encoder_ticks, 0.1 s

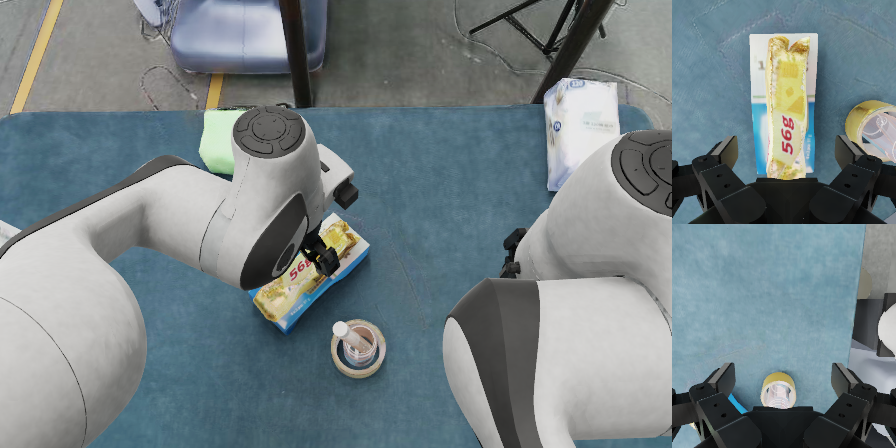R joints 0 -40 1 -153 -1 112 45, 330 -251 308, -2 -3 -100, -100 -1 2, 85. L joints -21 6 -5 -131 1 137 -25, 471 15 167, 0 0 -100, -72 -69 0, 85. Camera 207 -53 880, 39 2 -92, -2 -100 -3
2044,1597,2060,313,2035,3317,2562,85,1805,2119,1992,558,2054,3608,1759,85

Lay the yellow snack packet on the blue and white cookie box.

2044,1597,2060,313,2035,3317,2562,85,1807,2116,1990,558,2054,3607,1761,85
